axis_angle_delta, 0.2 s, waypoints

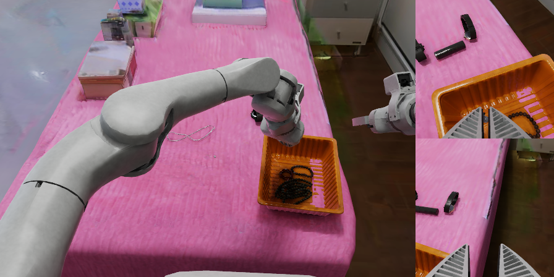R 712 -358 153, 70 12 -71, 18 -98 1, 36. L 681 -156 98, 47 -24 -85, -46 -89 0, 6. Camera -57 21 805, 72 5 -69, 5 -100 -2

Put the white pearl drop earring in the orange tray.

right position: 0.0 0.0 0.0; rotation: 0.35 0.81 -0.46 0.1; gripper: 3.8
left position: 0.1 -0.9 -2.6; rotation: -0.34 -0.73 0.59 1.7; gripper: 0.3
